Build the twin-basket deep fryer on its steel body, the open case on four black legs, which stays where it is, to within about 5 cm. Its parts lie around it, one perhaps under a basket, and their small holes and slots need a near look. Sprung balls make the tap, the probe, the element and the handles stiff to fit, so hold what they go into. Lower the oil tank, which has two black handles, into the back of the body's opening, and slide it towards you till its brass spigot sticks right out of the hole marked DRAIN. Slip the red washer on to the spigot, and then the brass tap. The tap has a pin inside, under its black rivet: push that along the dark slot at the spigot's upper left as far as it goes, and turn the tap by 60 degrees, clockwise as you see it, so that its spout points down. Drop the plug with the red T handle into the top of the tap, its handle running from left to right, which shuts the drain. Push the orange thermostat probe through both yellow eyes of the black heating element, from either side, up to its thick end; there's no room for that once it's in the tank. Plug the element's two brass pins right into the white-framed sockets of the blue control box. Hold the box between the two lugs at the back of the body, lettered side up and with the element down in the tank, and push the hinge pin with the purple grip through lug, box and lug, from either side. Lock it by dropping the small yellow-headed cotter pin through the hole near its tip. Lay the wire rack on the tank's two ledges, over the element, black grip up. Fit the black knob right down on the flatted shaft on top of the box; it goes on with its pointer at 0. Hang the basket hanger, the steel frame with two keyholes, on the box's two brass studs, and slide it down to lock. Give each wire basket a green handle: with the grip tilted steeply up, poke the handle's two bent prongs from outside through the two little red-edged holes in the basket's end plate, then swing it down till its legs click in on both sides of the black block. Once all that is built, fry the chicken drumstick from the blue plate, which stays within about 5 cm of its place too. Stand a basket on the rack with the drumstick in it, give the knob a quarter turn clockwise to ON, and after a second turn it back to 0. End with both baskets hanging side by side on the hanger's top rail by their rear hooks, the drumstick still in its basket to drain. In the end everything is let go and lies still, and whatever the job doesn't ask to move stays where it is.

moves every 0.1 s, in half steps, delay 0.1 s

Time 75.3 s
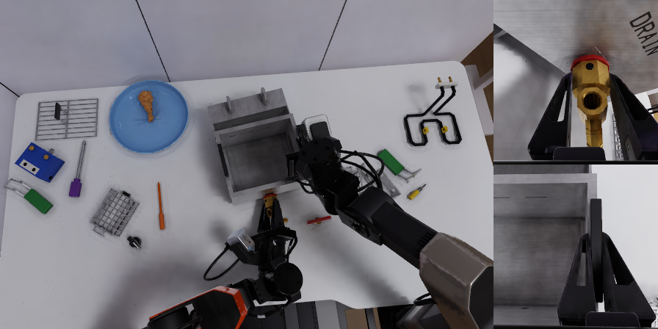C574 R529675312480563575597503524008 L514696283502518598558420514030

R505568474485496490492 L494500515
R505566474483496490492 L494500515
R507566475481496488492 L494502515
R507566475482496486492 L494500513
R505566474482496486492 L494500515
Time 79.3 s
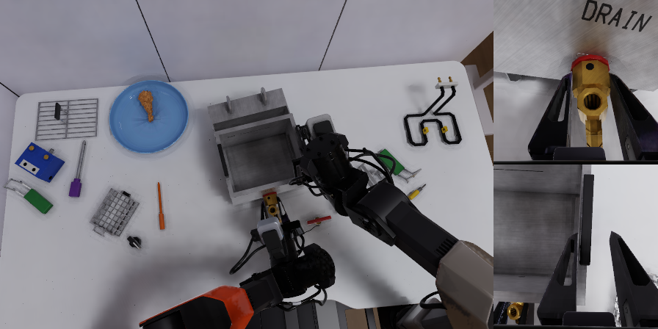C574 R533670305476573564595502533027 L514696284483531593595480524030

R616442504510514499500 L500500500495500526490
R592454505508512501500 L496500500495498524490
R544464503506504503500 L496500500495498524490
R520480504506504503500 L498500500495498524490
R509486507 L498500500497498526490
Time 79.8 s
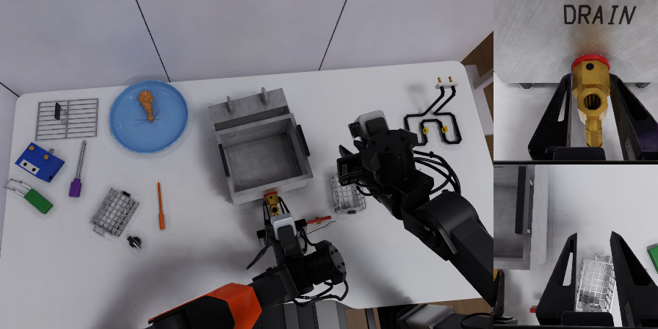C574 R550663305482572567596499527027 L515696284477533592597500524030

R503488508 L498500500498498520490
R501488508 L496500500499498512490
R501488508 L496500500499500508490
R501488508
R501490506
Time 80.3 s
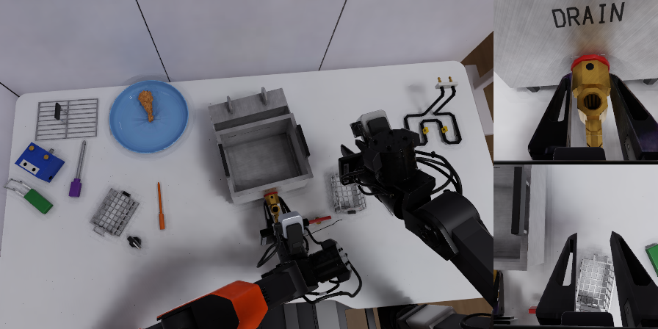C574 R551662305482571568597499526027 L515696284474532591597509524030

R500494504
R500496502
hold
L498500500502500500514
L498498500502500500512
L498498500500500500509
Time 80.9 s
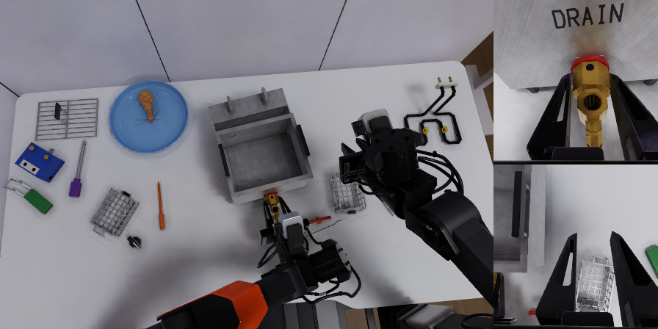C574 R551662306482571569597499526027 L514695285473530591596508525039

L502504496
L502506496
L504506497
L510494469
L517484444
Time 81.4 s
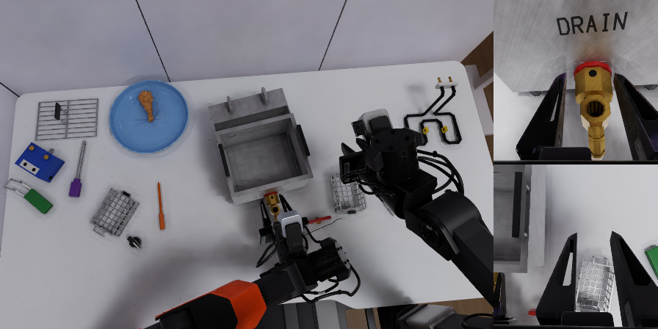C574 R551662306482571569597499526027 L513695283473532591596508526040

L523482446
L520486464
L510494485
L506498497
L504500499
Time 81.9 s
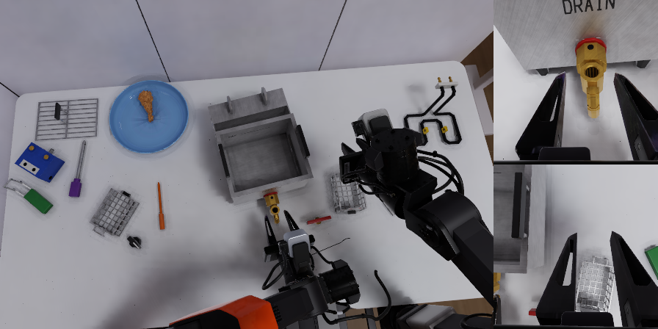C574 R551662306482571569597499526027 L516692275474532591596510525040

hold
hold
R494516481495474493518 L467460472500500500540
R490534463490448485518 L432420443500500500540
R496542453488442482510 L405398438496504501538
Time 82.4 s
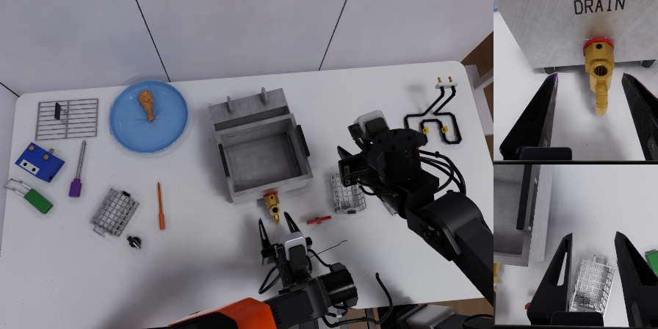C574 R549664303473573563589495544043 L510687271473532591596510526073

R498544451488442484500 L394404445492506501520
R498546449486442484500 L370438476479510504508
R500548452486444482500 L359462503471514507500
R496546453486442482500 L342478523470512500500
R494546453486442482500 L339488531468512502500
